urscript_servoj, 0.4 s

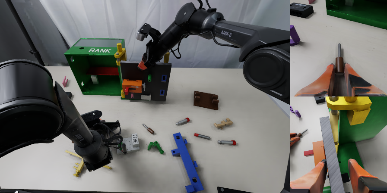R joints 20 123 -112 35 64 -61, 446 -3 210, 19 61 -77, 95 -31 0, 36. L joints -50 125 -32 -81 -58 2, 307 189 13, 81 35 -47, 40 -92 0, 13. Camera -14 -12 481, 72 0 -70, 0 -100 0
servoj([0.3543, 2.1455, -1.9584, 0.6138, 1.1130, -1.0657]) # right
rq_move(164) # right
servoj([-0.8724, 2.1736, -0.5643, -1.4141, -1.0177, 0.0293]) # left
rq_move(221) # left

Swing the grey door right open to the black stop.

servoj([0.3490, 2.1697, -1.9897, 0.6204, 1.1251, -1.0765]) # right
rq_move(162) # right
rq_move(255) # left
